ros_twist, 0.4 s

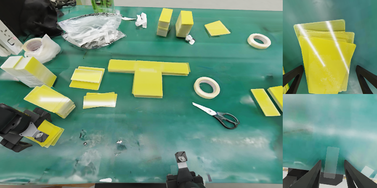R 190 -106 14, 34 4 -94, 16 -99 1, 41. L 325 418 12, 0 0 -100, -93 38 0, 99. Base. Camera 220 25 525, 49 -1 -87, 3 -100 2

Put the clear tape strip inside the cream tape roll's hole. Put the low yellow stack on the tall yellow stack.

right_twist: {linear: {x: -0.001, y: 0.001, z: 0.001}, angular: {x: 0.00, y: 0.01, z: 0.00}}
right_gripper: {position: 0.008}
left_twist: {linear: {x: 0.004, y: -0.005, z: 0.008}, angular: {x: -0.03, y: 0.00, z: -0.01}}
left_gripper: {position: 0.066}
cmd_vel: {linear: {x: 0.000, y: 0.000}, angular: {z: 0.000}}
